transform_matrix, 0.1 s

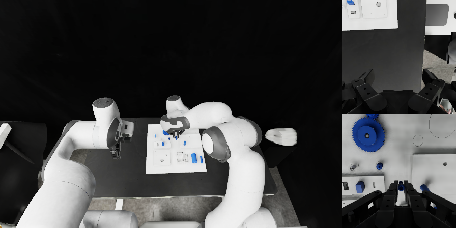R 559 -48 76, -12 -8 -99, 3 -100 8, 11. L 331 247 307, -2 1 -100, -100 1 2, 85. Camera -111 21 1093, 65 -3 -76, -2 -100 2
right matrix: 0.993 0.032 -0.116 0.559 0.023 -0.997 -0.079 -0.048 -0.118 0.076 -0.990 0.076; gripper: 0.011
left matrix: -0.012 -1.000 -0.015 0.331 -1.000 0.012 0.011 0.247 -0.010 0.015 -1.000 0.307; gripper: 0.085

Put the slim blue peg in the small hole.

right matrix: 0.987 0.028 -0.156 0.520 0.013 -0.995 -0.094 -0.026 -0.158 0.091 -0.983 0.080; gripper: 0.000
